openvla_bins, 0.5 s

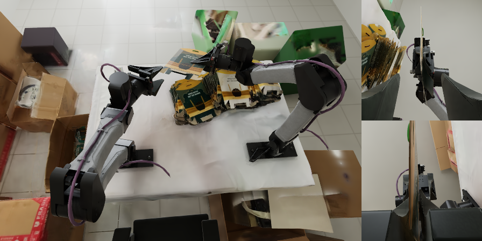R 54 -239 740, -94 -25 23, 2 63 78, 4. L -83 -176 694, 43 -71 55, 1 -61 -79, 58. Camera 776, 4 -41 -91

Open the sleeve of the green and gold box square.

128 128 128 128 128 128 0 132 122 137 127 128 128 171
